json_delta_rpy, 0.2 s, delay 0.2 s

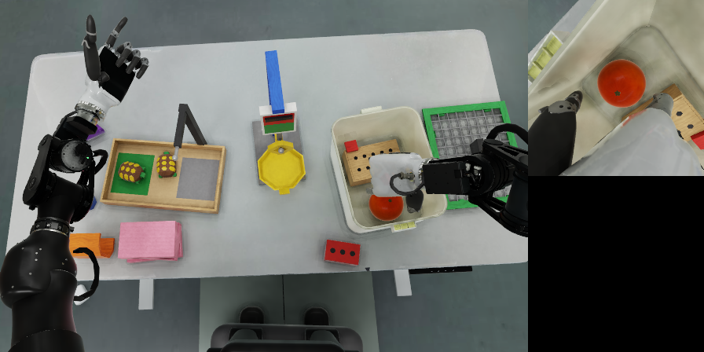R 382 -237 28, 1 -22 -98, 51 84 -18, 77, tips 50 75 228, 59 173 219, 11 109 168, -6 123 161, -22 138 155. L 639 285 235, 62 -51 60, 63 -14 -77, 94, tips -70 60 227, -75 178 213, -16 105 170, 1 120 164, 17 134 159. Camera 160 -10 869, 29 5 -96, 1 -100 -5

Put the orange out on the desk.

{"right": {"position": {"x": -0.4, "y": 0.9, "z": -3.5}, "rotation": {"roll": 0.0, "pitch": -0.1, "yaw": 0.6}, "grip": 0.84}}
